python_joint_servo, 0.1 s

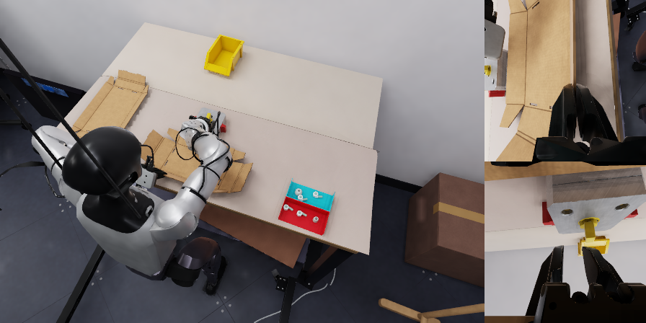R joints -101 -25 108 19 -36 10 44, 419 -6 86, 80 2 -61, 3 100 8, 21. L joints -64 79 -104 -53 -20 33 22, 196 67 33, 51 -56 -65, -79 -2 -61, 3. Camera -145 -360 937, 46 19 -86, 38 -92 0
right.servo_j([-1.760, -0.443, 1.892, 0.323, -0.628, 0.174, 0.774])
right.gripper.move(0.021)
left.servo_j([-1.113, 1.380, -1.823, -0.924, -0.355, 0.567, 0.381])
left.gripper.move(0.003)

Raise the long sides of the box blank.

right.servo_j([-1.705, -0.625, 1.769, 0.056, -0.530, 0.369, 0.817])
right.gripper.move(0.006)
left.gripper.move(0.000)
